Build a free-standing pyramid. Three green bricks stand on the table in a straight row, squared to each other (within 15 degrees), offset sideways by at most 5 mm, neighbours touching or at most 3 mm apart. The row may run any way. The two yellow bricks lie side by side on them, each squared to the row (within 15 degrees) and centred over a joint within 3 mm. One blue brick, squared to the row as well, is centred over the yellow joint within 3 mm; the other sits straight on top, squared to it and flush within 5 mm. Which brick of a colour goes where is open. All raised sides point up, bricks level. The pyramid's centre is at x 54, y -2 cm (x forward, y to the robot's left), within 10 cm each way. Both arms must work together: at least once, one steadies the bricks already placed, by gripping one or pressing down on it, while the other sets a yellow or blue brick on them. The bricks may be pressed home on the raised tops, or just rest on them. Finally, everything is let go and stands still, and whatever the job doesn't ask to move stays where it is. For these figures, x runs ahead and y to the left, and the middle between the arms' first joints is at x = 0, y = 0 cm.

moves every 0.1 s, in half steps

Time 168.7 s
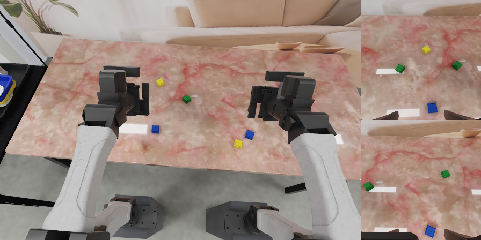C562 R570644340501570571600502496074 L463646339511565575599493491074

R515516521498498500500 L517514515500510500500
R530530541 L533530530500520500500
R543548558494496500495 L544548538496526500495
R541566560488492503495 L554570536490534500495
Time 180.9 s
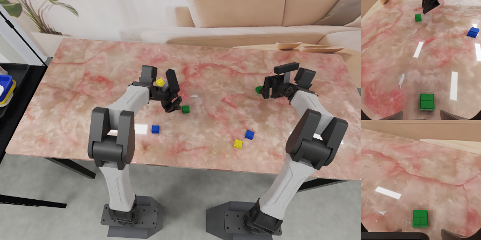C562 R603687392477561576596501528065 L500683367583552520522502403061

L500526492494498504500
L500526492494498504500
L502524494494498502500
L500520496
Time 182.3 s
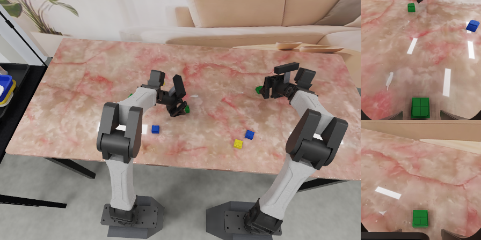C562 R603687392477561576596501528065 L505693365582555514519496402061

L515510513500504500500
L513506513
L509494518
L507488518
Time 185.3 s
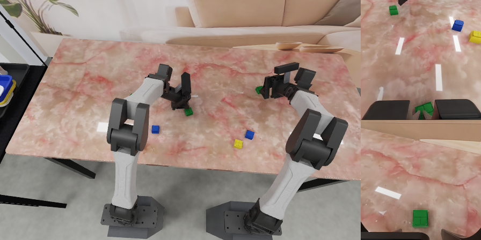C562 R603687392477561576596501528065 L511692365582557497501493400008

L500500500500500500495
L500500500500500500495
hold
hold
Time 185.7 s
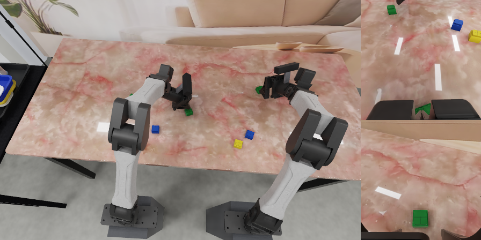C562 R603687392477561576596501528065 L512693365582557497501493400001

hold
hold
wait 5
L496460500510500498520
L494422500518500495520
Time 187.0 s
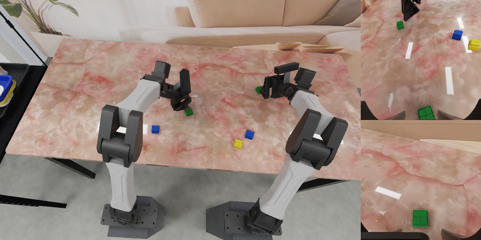C562 R603687392477561576596501528065 L511681364584554507504505400052

L447500478494456498510
L453518476488456497500
L463512482488462497500
L477506489490472496500
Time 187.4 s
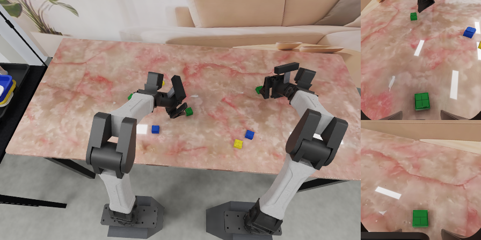C562 R603687392477561576596501528065 L504685361582554522524503403062

L490498498494480496500
L496494502498486498500
L498496500498490498500
L502500500500492498500
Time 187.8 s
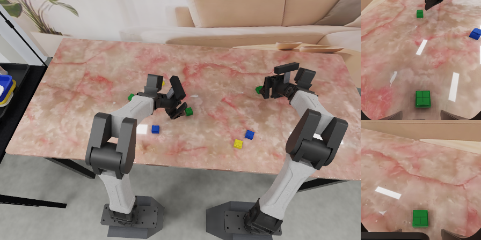C562 R603687392477561576596501528065 L504686361580554526531500405062

L502504502500492498500
L502506498498494498500
L500506496
L500504496
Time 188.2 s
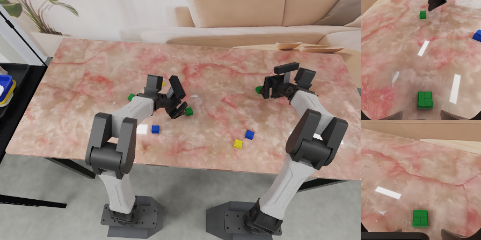C562 R603687392477561576596501528065 L504687362580553528534499406062

L500504496
L502504496
L500504496
L500504496
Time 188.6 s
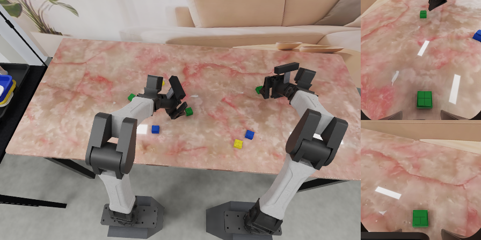C562 R603687392477561576596501528065 L504687362580553528534499406062

hold
hold
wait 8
L515492513504502500500
L527488527506504500500
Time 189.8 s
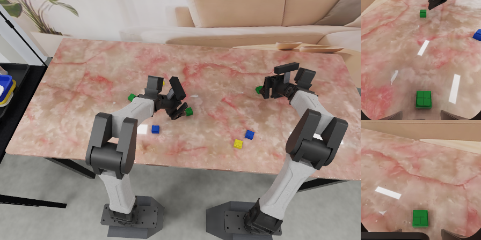C562 R603687392477561576596501528065 L504688361580553528534499406062

L535502526504506500500
L533514526500506500500
L521524519
L515526515496502500500
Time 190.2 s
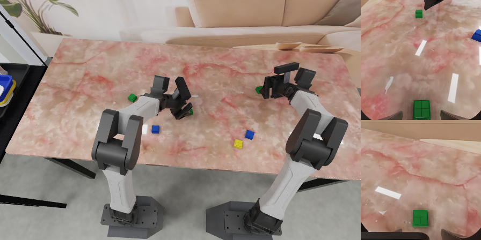C562 R603687392477561576596501528065 L509690362581554525531498405062

L511520516496502500500
L513514517
L511510518
L511510516498502500500
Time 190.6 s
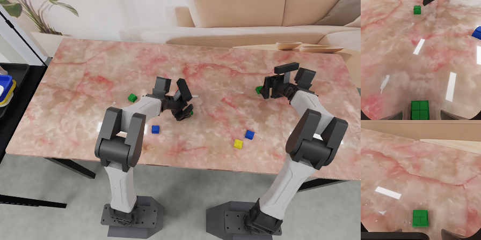C562 R603687392477561576596501528065 L510693362581554523530496405062

L509512514
L509514512498500500500
L506516510496500500500
L504512510
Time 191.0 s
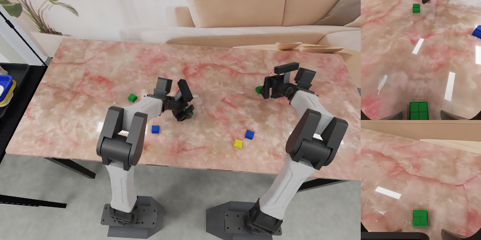C562 R603687392477561576596501528065 L511695362581555522529495405062

L503510512
L503504514
L503502514
L503502514
L503502514
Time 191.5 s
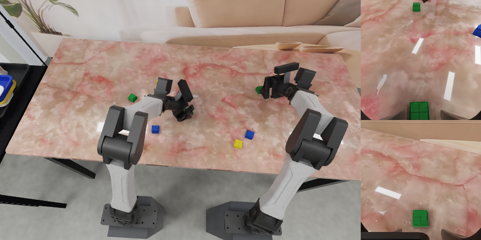C562 R603687392477561576596501528065 L511695362581555522529495405062

L502502510500500500495
L500500506500500500495
L500500504500500500490
L500500502500500500490
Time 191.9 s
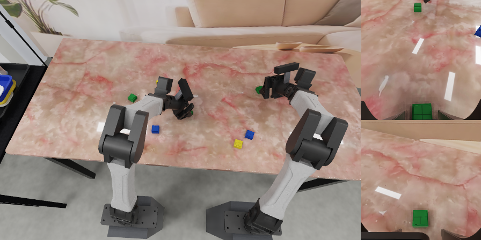C562 R603687392477561576596501528065 L511695364581555522529495405047

L500500500500500500490
L500500500500500500490
L500500500500500500490
L500500500500500500490
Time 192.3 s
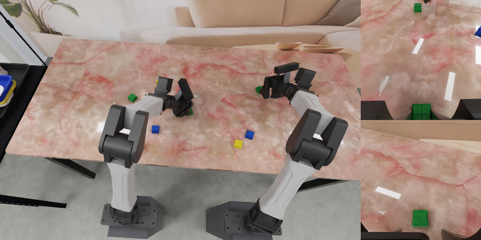C562 R603687392477561576596501528065 L511695364581555522529495405031

L500502500500500500490
L500502498500500500490
L500502498500500500490
L500502498500500500495
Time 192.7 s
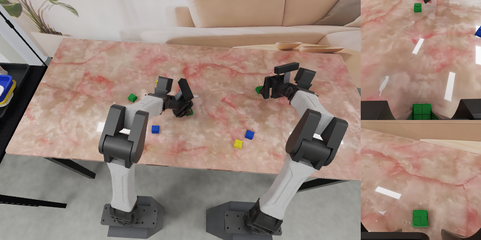C562 R603687392477561576596501528065 L511695364581555522529495405029

L500502498500500500495
L500502498500500500495
L500502498500500500505
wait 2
L500502498498500500516
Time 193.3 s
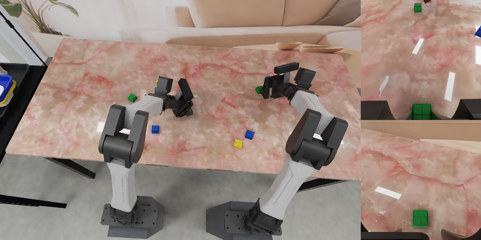C562 R603687392477561576596501528065 L511695364581555522530495405031

L500502498500500500516
L500502498500500500510
hold
hold
